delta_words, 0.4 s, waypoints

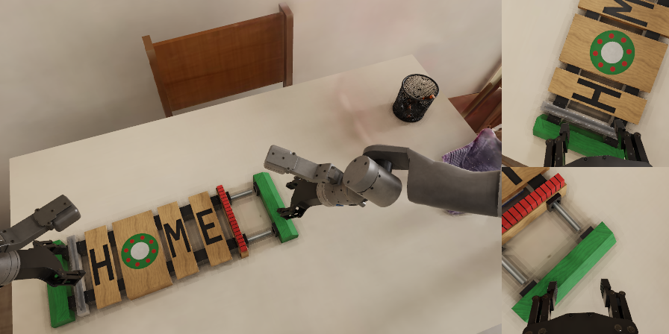R 79 758 389, -46 83 31, 36 -15 92, 55. L -339 707 230, 25 91 33, 71 6 -70, 58. Camera 811, 0 85 53, 100 0 0

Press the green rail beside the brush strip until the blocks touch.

R right 4 up 1 away 6 tipnear 1 ccw 11 tipright 5 close 1 L left 21 down 7 near 6 tipnear 1 cw 5 tipleft 1 open 1
